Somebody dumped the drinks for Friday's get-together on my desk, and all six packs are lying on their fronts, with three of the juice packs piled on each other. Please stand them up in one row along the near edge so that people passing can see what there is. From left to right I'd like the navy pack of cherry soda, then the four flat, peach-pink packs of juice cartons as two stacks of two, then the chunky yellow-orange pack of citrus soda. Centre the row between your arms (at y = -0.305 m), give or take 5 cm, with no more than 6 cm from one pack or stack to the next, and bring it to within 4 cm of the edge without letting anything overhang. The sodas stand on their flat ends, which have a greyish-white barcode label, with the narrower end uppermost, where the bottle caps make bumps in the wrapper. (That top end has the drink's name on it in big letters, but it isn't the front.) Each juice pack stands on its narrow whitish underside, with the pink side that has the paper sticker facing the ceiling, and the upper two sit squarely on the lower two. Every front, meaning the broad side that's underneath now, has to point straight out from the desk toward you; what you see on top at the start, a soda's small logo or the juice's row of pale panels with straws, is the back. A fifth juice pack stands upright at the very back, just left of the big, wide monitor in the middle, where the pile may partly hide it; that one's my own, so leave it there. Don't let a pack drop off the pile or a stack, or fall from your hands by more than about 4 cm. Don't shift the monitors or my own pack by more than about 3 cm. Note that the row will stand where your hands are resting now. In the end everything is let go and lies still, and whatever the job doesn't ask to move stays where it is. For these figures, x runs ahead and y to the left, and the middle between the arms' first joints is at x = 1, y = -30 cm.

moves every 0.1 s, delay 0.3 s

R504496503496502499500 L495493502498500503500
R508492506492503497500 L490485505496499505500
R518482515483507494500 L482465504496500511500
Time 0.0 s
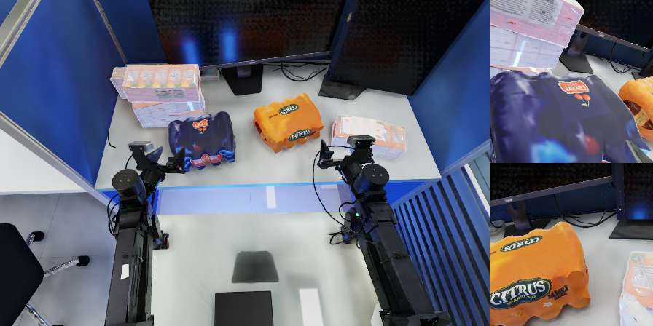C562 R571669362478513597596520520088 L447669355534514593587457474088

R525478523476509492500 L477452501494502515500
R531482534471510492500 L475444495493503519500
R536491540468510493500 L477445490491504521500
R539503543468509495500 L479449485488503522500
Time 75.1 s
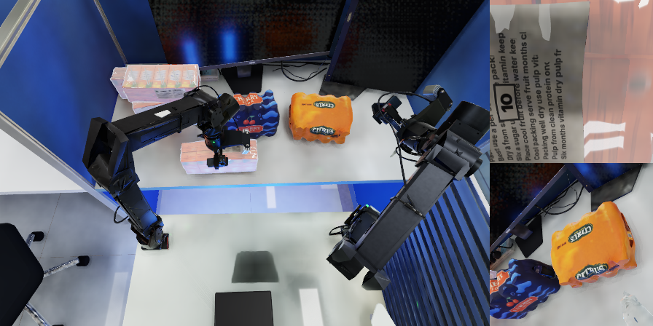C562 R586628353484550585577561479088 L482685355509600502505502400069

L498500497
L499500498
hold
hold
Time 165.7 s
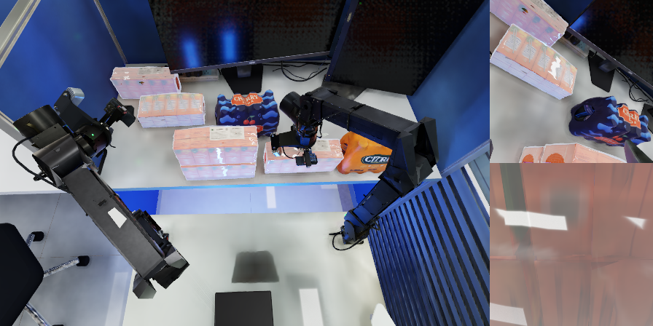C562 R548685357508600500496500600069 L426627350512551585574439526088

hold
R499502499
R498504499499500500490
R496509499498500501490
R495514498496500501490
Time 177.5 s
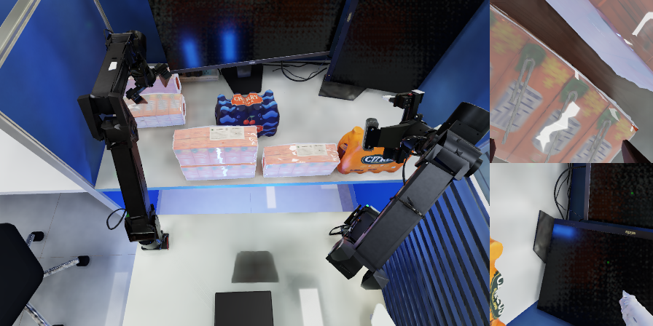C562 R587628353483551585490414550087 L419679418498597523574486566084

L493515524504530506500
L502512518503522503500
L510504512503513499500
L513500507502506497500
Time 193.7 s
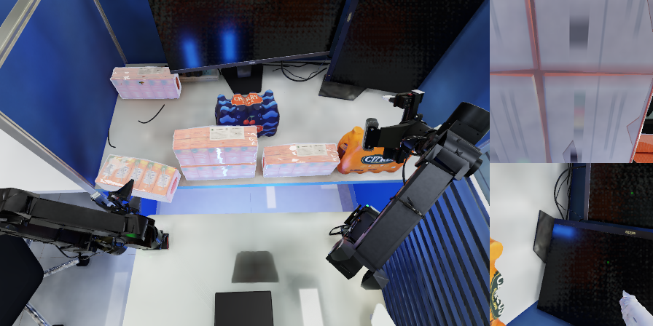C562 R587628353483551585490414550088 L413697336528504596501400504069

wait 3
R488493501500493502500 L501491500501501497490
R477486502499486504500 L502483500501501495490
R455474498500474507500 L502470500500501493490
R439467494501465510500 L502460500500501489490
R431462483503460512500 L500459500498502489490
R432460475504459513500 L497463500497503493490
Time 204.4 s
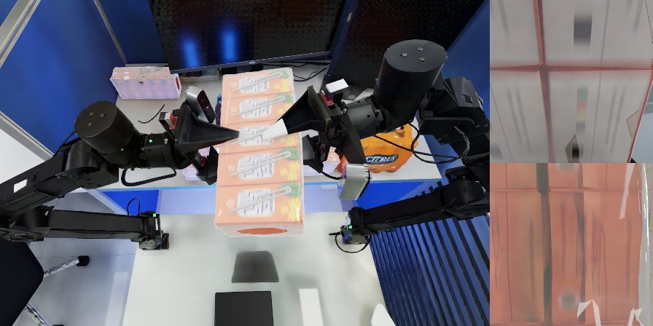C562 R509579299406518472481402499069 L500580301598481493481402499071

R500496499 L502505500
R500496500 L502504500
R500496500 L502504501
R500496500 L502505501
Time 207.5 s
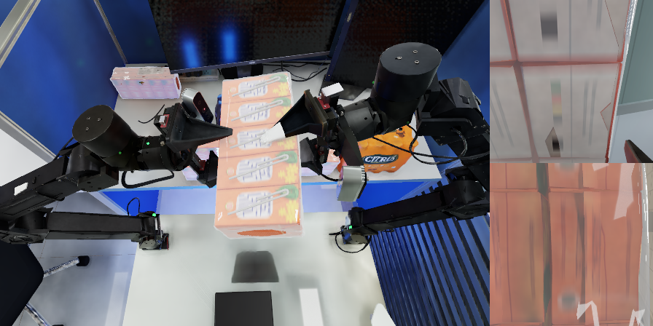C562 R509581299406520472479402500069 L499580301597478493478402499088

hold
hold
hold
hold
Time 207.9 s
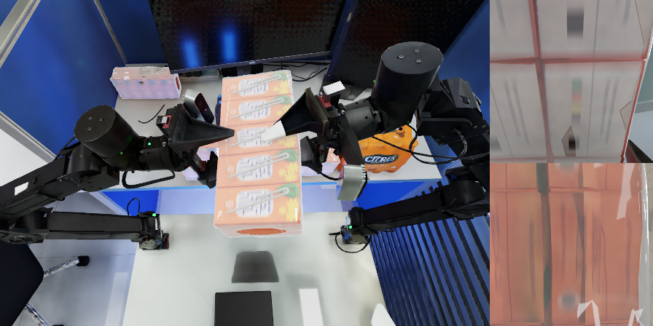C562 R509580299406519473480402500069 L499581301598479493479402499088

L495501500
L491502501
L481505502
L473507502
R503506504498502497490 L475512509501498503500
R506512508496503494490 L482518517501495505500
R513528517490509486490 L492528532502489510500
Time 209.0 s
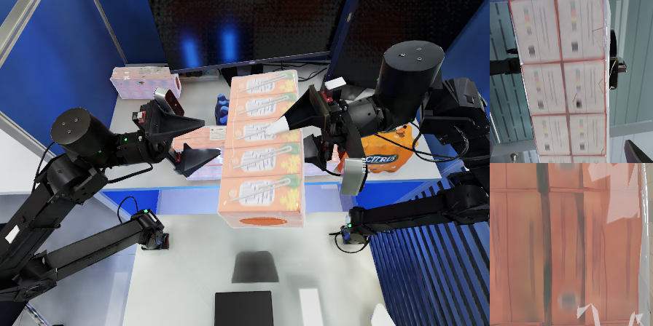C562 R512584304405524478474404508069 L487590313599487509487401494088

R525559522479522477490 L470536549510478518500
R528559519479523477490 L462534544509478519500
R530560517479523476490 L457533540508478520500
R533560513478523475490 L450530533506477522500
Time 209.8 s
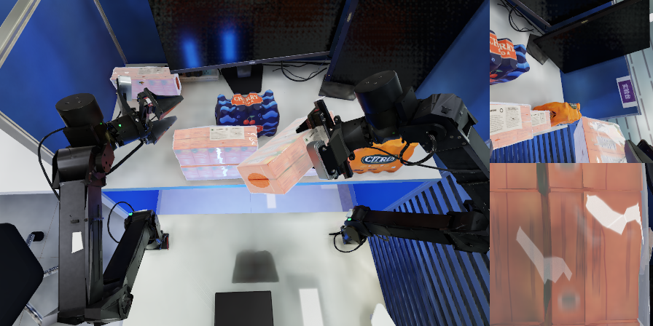C562 R530623324427567510455441567069 L461616350570524568542410489088

R539547501472523473490 L440520494494476524500
R535540503471522475490 L457514491494483519500
R531536505471522477490 L472509491495489513500
R525528507475518481490 L487504494498495507500
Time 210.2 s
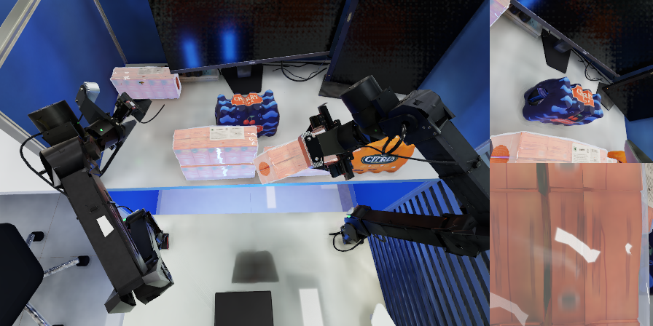C562 R540639332450586514468467589069 L436625353532543585567426512088

R521522506477515485490 L496501497499499503500
R517520506481509489490 L501500499
R514520505484504492490
R512519505487501494490
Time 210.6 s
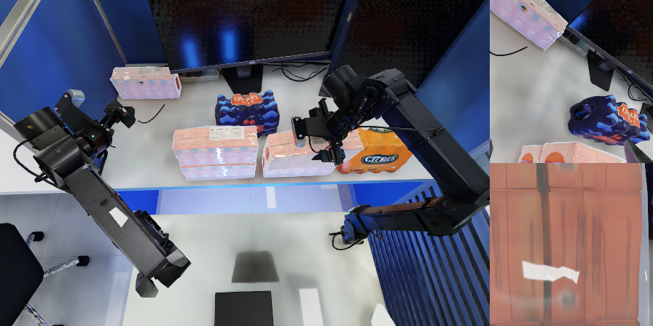C562 R546649344469595506489490599069 L426628350512551585574438526088

R510518505488500495490
R509515498488499496490
R508512490488499496490
R509507478486499496490
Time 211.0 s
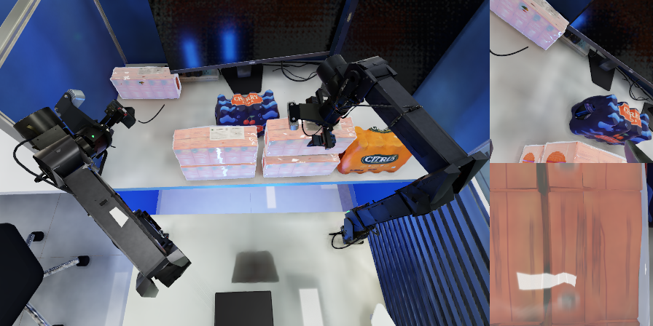C562 R546655358472596507496492600069 L426628350512551585574439526088

R510506470485499496490
R511505467484500496490
R510505467484500496490
R510505467484500495490
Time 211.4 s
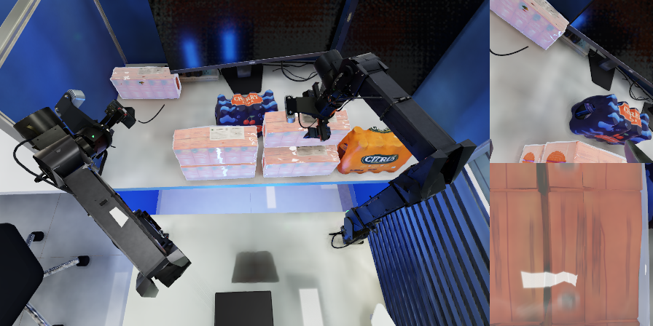C562 R545657365471595510495488599069 L426628350512551585574439526088

R510505467484500495490
R510505469485499496490
R509505473487500496490
R507504478489500496490
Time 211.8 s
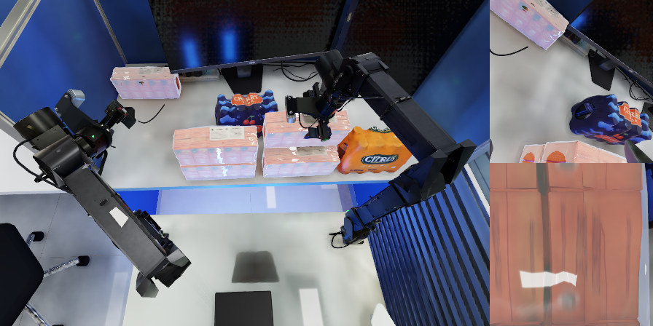C562 R546657364471595509495490599069 L426628350512551585574439526088

R507503482491500497490
R506502486493500497490
R504502489495500498490
R503501493497500499490
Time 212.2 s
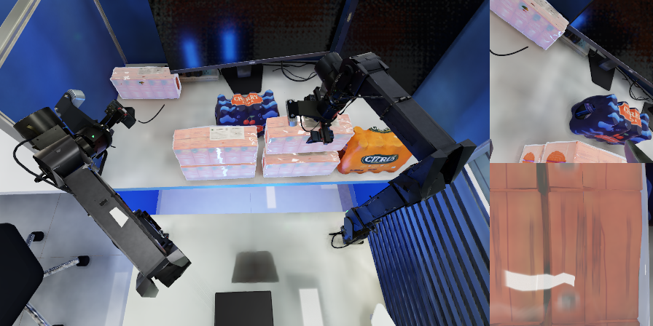C562 R547658360473596502495497600069 L426628350512551585574439526088

R502501496
R501501497
R501501497
R501501498
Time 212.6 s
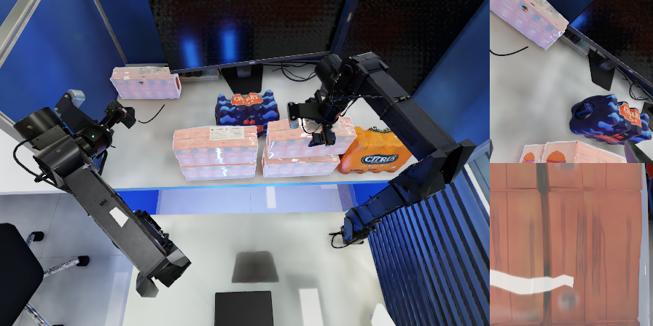C562 R548658358474597498495501600069 L426628350512551585574439526088

hold
hold
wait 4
R499502499
R499504499501500501490
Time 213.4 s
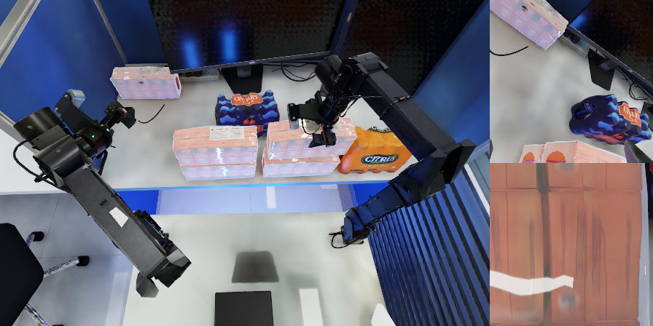C562 R548659357475597497495502600069 L426628350512551585574439526088

R498508500502500502490
R497511501503501502490
R497511502502501502490
R497510503
R497507503
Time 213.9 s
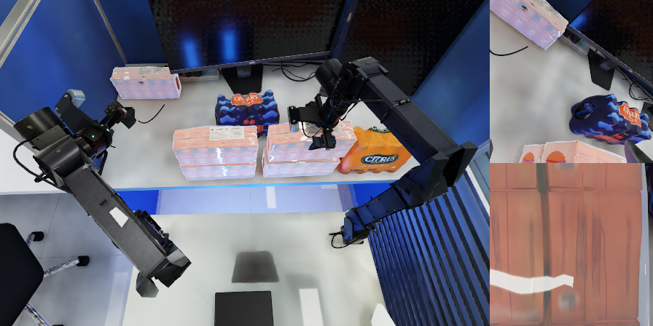C562 R548661356474597498495501600069 L426628350512551585574439526088

R498504503
R499503502
R499503502
R499503503501500500520
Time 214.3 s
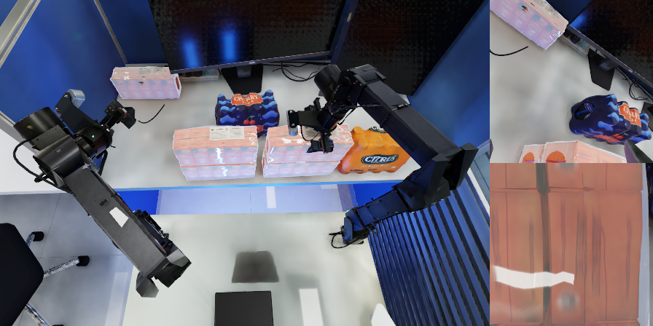C562 R548664356473596499496500600069 L426628350512551585574439526088

R499503503501500500520
R502506502500500498514
R507510500498501494500
R507509499498501494500
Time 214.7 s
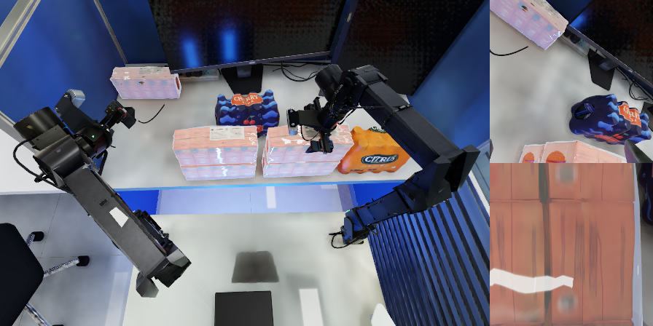C562 R546663357469595501495498600080 L426628350512551585574439526088

R505506499499500496500
R504504499
R502502499
hold
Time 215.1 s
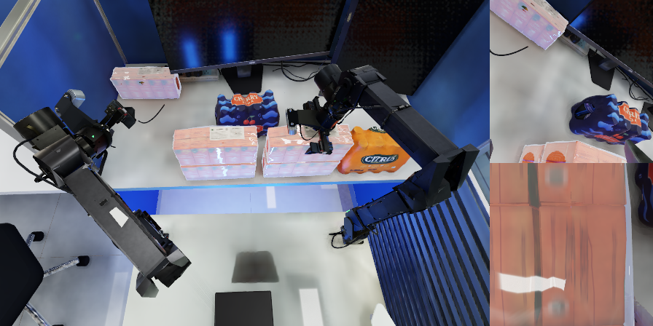C562 R547664357471596501496498600087 L426628350512551585574439526088

hold
hold
hold
R500495500 L501497506499504502500
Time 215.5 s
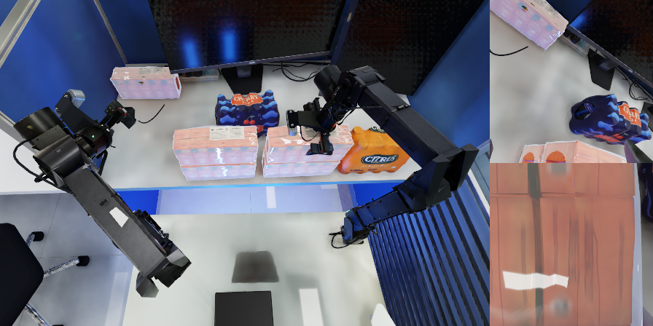C562 R547664357472596501496498600087 L426628350512551585574439526088

R500491500 L502494511498508504500
R500480501 L503492525496516511500
R500472500 L505490536495523516500
R502467500 L511494546495528519500
R505466500501501500500 L516498549495530520500
R518469505508502501500 L525506549496531520500
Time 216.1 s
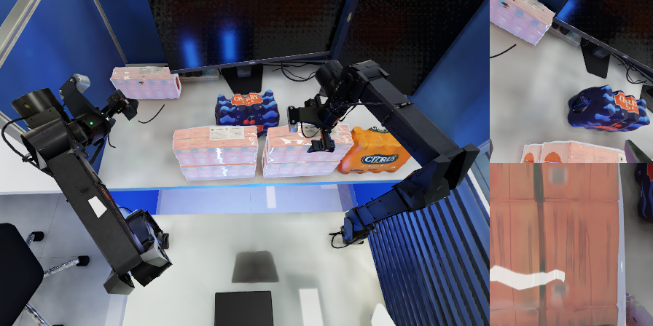C562 R547659357472596501496498600087 L429624357524555580582445514088

R530473510514503501500 L531511548498531520500
R544476514522504499500 L538516543499530519500
R553478517528504498500 L541519540500530518500
R559478514531504493500 L545523534500529517500
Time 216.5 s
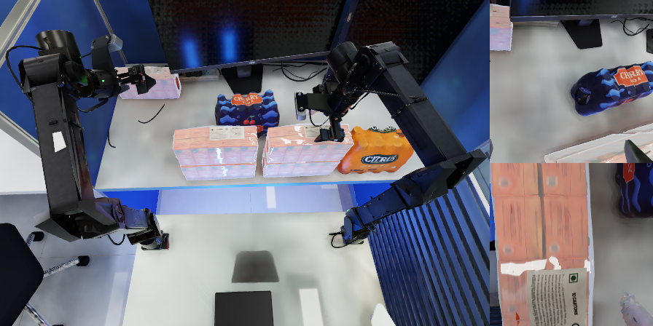C562 R552647359471595507498492600087 L437624377540567563591465479088

R559477510532504489500 L548526530501527517500
R555477503529504485500 L550528523502526515500
R551477500527504483500 L551528519502526514500
R537482499520502486500 L551530513502525514500
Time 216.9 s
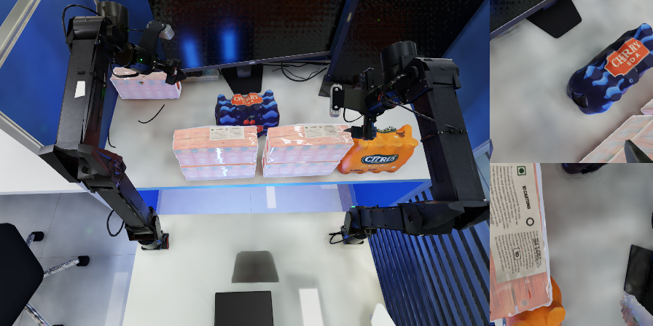C562 R573640363478588541505459591087 L455632393547577544581482444088

R524486500514501489500 L552532508503525513500
R510492502507499494500 L552533503503524512500
R503494503504499498500 L552533501504524512500
R500496503 L549532496504522511500
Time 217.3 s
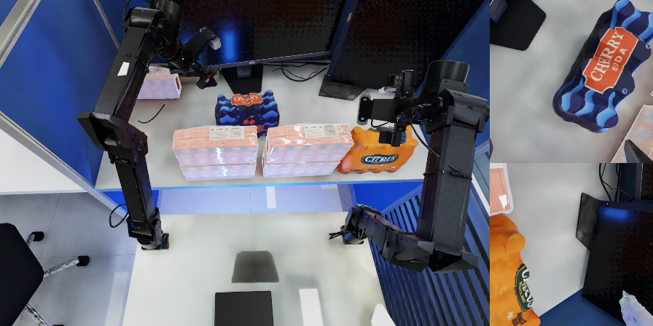C562 R591633362497575566501434575087 L477643401547584528557495418088

R500496503 L545531493503521510500
R499497503 L531522494503515508500
R499496503 L519516494502510506500
R500497502 L506506498502504504500
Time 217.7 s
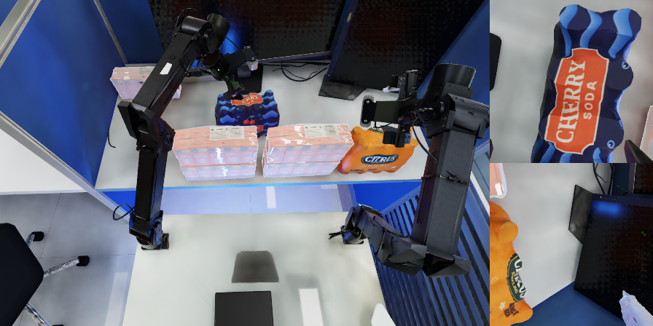C562 R593632362499573568499432573087 L499656401544588517529504404088

R500498501
L496500501
L496500500
L497501500
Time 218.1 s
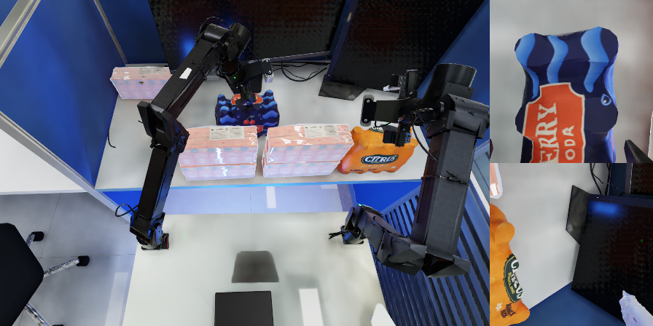C562 R593632363498572569498431572087 L507661399541590513516507401088

L497501500
hold
hold
L500497500
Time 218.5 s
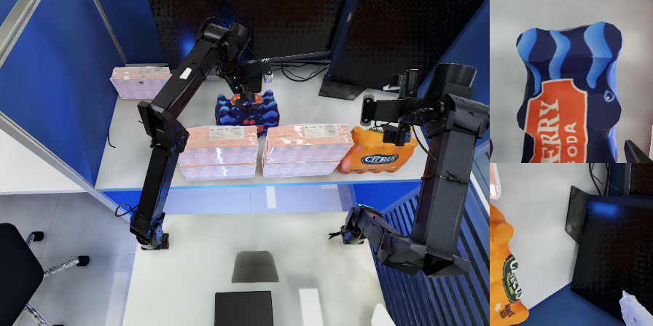C562 R593631363498572570498430572087 L506662399540591513516507402088

L500497500
hold
hold
hold
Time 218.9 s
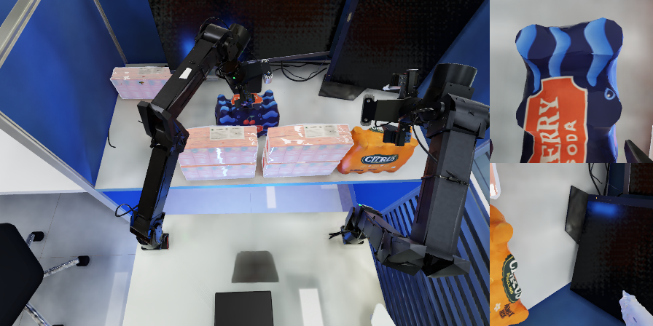C562 R593631363498572570498430572087 L506662399539591513516507402088

hold
L502502499
L503505499
L505510499
L506514499
L505514501
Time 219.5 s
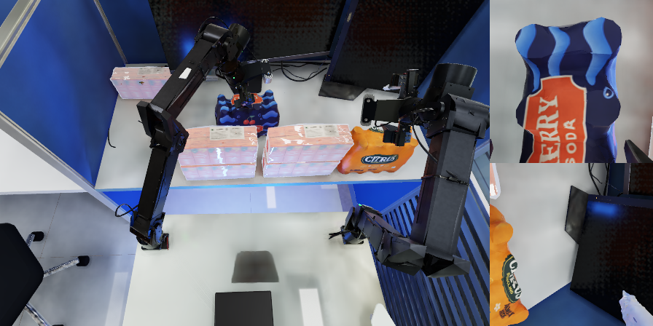C562 R593631363498572570498430572087 L506662399539591513516507402088

L504513502
L503509503
L503506503
L502502502501500499495
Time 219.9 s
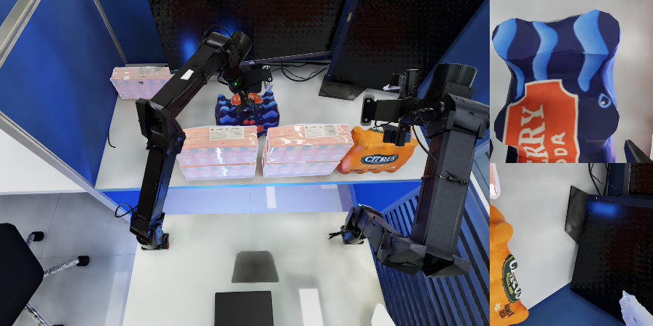C562 R593631363498572570498430572087 L506668398539591512515507401088

L502501502500500499495
L502502502500500499490
L502501502500500499495
L502501502500500499490
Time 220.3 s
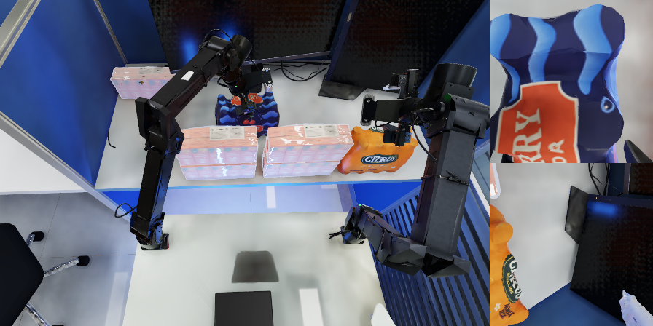C562 R593631363498572570498430572087 L507669398539591513516507401087

L502501502500500499495
L502501502500500499495
L502501502500500499495
L502501501500500499505
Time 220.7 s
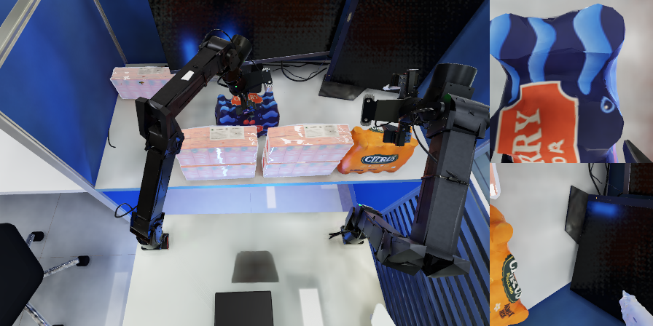C562 R593631363498572570498430572087 L507669398539591513516507401086

L502501501
L502501501
L502501501
L502501501
L502500501
L502500501
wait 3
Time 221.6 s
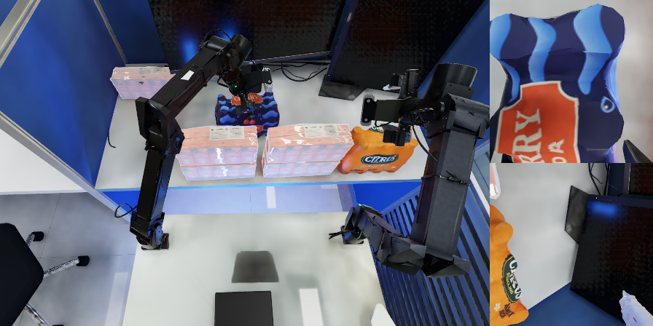C562 R593631363498572570498430572087 L507669398539591512516507401086

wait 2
L498501501
L496502500500500502500
L489504499499499504500
L482506498498498507500
L476508496497497510500
L470510493496496512500
L464511492495496514500
L458513492494496517500
L454512492495496518500
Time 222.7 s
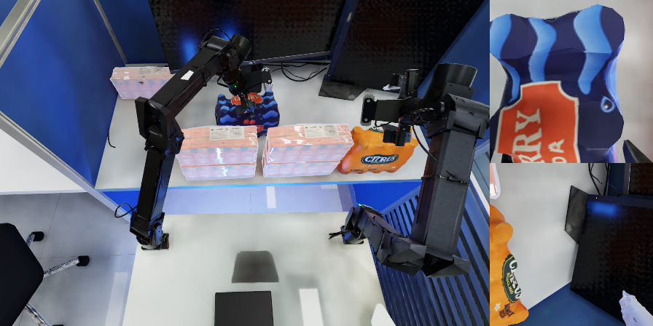C562 R593631363498572570498430572087 L507669398540591513516507401086

L449512491494496519500
L446512491494496519500
L445512490495497520500
L443512489495497521500
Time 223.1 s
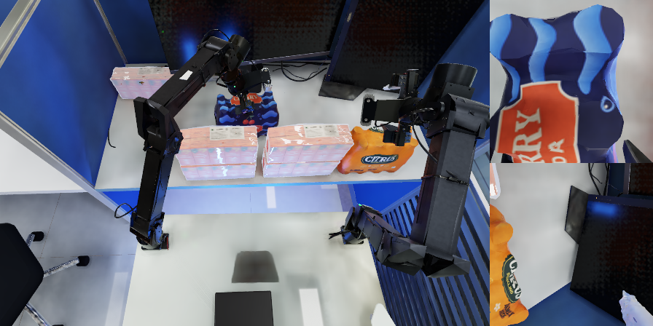C562 R593631363498572570498430572087 L506669398540591512515507401086

L442511489495497521500
L438511488495497522500
L434510487495497523500
L431510487495497524500
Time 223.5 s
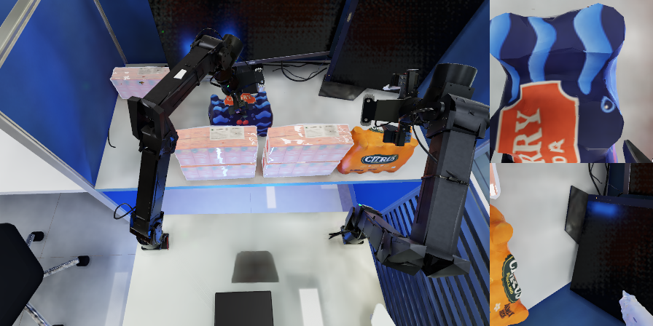C562 R593631363498572570498430572087 L500669398538592512515507401086

L430509487495497524500
L430508486495497523500
L429508485494496523500
L429508485494496524500
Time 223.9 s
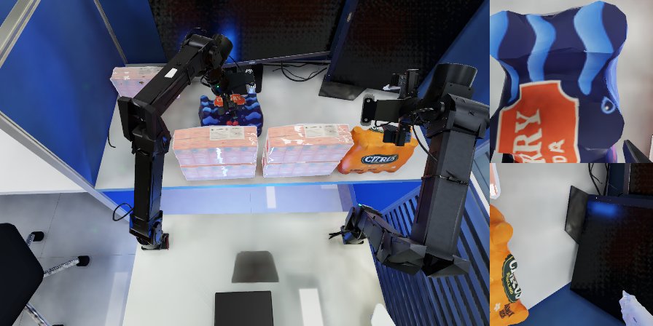C562 R593631363498572570498430572087 L491669396533594511515507401086

L430507484494496523500
L431506483494496523500
L431506482494495523500
L432506481494495523500
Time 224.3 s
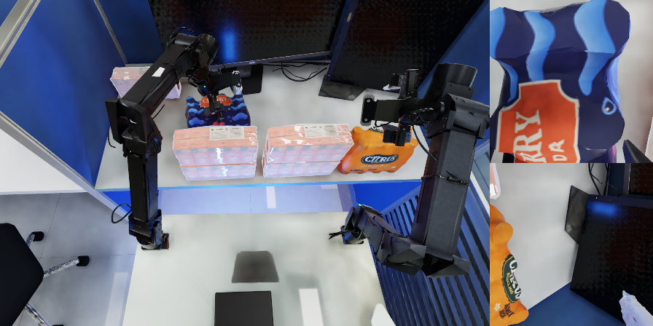C562 R593631363498572570498430572087 L479669395527596511517507402086

L432505480493495523500
L432505480493496522500
L432504479493496522500
L433504477492495522500
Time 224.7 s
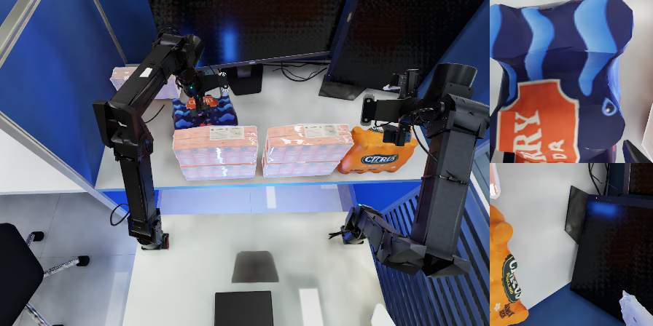C562 R593631363498572570498430572087 L468669394520597512520508402085

L434503477492495522500
L438503476492496521500
L441503475492496521500
L447502476491497520500
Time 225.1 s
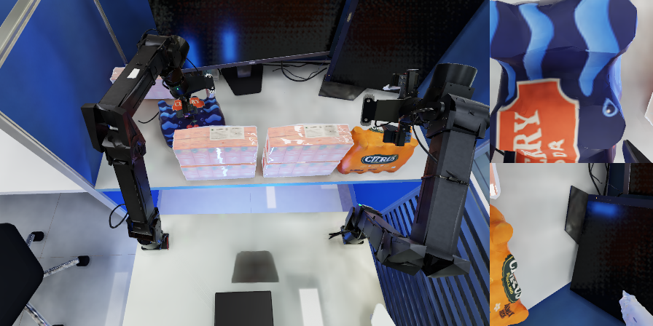C562 R593631363498572570498430572087 L456669392515598512523508403085

L451502477491497519500
L454502477491498518500
L455502476492498517500
L462501479493498515500
